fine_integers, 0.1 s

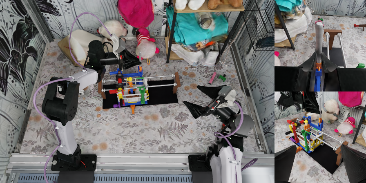R 216 -206 260, 66 73 18, 74 -67 0, 89. L 413 12 225, 9 -100 0, -100 -9 0, 9. Camera -157 -10 963, 49 3 -87, 1 -100 -3
21631,-20642,25965,-15444,-6820,-18502,8909,41256,1249,22496,12757,-11667,12679,932

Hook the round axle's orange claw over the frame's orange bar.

21619,-20632,25982,-15436,-6831,-18508,8990,41265,1291,22218,12772,-11667,12654,0
